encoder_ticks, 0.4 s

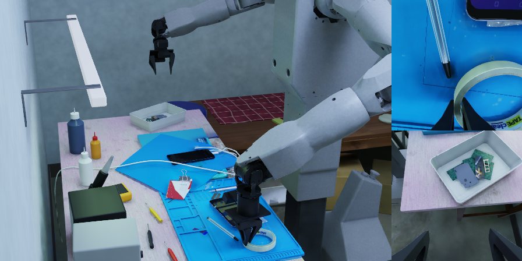R joints 8 -73 6 76 -27 17 81, 452 -553 161, 5 69 -73, 100 -6 0, 63. L joints 32 76 -65 -85 0 17 56, 443 566 23, 0 0 -100, -98 -21 0, 9. Camera 885 1792 888, -22 -89 -39, -97 24 0
2142,1216,2115,2917,1738,2242,2974,63,2416,2908,1306,1084,2047,2242,2680,9

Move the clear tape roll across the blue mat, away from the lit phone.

2142,1216,2115,2917,1738,2242,2974,64,2420,2925,1315,1061,2049,2250,2694,0
